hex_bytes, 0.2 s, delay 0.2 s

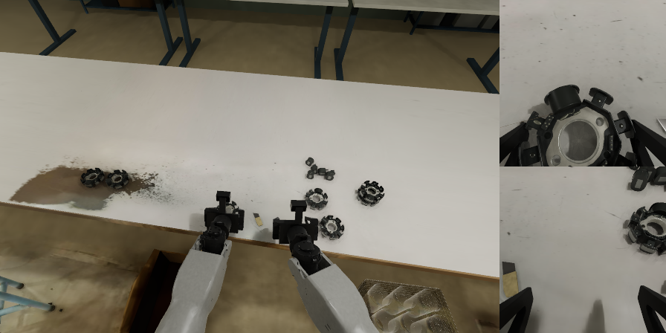R 134 751 346, 0 62 79, 100 1 0, 89. L -83 791 399, 8 62 78, 100 -1 -10, 84. Base. Head 0 53. Camera 836, 0 80 60, 100 1 0

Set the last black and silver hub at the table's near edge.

8008008008008008000147CE81981180080080041A800800800800800
